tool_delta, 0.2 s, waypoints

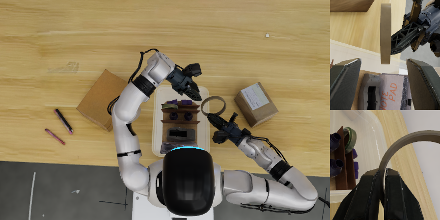R 146 908 268, -71 22 67, 23 -83 52, 4. L 99 831 318, 70 64 -31, 9 -51 -86, 39. Camera 1091, -1 95 30, 100 1 0

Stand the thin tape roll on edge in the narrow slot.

R499501500499500500496 L500500510501500501501
